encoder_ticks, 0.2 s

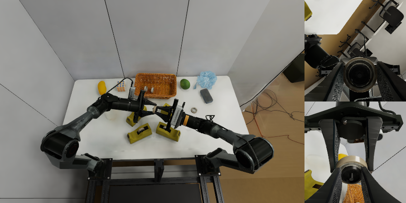R joints 28 71 -19 -48 -58 -16, 214 -32 279, 42 91 -3, 65 -28 71, 23. L joints -25 84 -51 -77 56 -25, 227 -5 279, 3 -91 -41, 65 -29 70, 40. Camera -154 -1 974, 52 0 -86, -4 -100 -2
2371,2858,1832,1500,1391,1871,23,1763,2999,1464,1176,2680,1761,40

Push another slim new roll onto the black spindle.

2369,2860,1832,1492,1382,1872,0,1767,3004,1464,1162,2703,1775,33
